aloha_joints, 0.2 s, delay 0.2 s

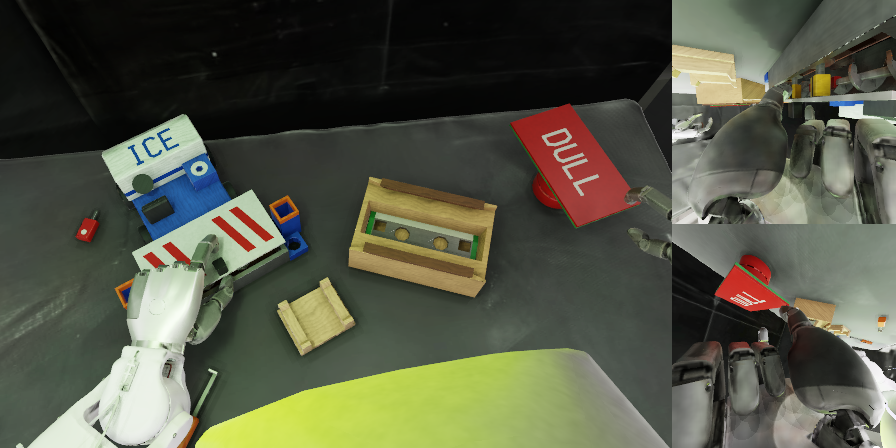R joints -23 -73 90 89 -123 -41 17, 428 -414 137, 64 22 -74, -73 -14 -67, 36, tips -49 -71 200, -46 -116 199, -25 -78 96, -5 -80 91, 14 -87 81. L joints 24 -53 31 97 -136 -31 -29, 475 165 69, 63 -34 -70, 78 22 59, 37, tips -49 72 197, -47 118 197, -26 76 99, -5 79 94, 13 84 83. Camera 167 43 784, 44 -7 -90, -16 -99 0
[0.417, -0.930, 0.549, 1.695, -2.367, -0.541, -0.509, 0.39, -0.049, 0.072, 0.197, -0.047, 0.118, 0.197, -0.026, 0.076, 0.099, -0.005, 0.079, 0.094, 0.013, 0.084, 0.083, -0.401, -1.270, 1.574, 1.559, -2.153, -0.718, 0.292, 0.38, -0.049, -0.071, 0.200, -0.046, -0.116, 0.199, -0.025, -0.078, 0.096, -0.005, -0.080, 0.091, 0.014, -0.087, 0.081]

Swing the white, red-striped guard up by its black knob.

[0.438, -0.925, 0.557, 1.676, -2.329, -0.529, -0.478, 0.37, -0.049, 0.072, 0.197, -0.047, 0.117, 0.197, -0.026, 0.076, 0.099, -0.005, 0.079, 0.094, 0.013, 0.084, 0.083, -0.401, -1.270, 1.574, 1.559, -2.153, -0.718, 0.292, 0.40, -0.049, -0.072, 0.200, -0.046, -0.115, 0.199, -0.025, -0.078, 0.096, -0.005, -0.080, 0.091, 0.014, -0.087, 0.081]
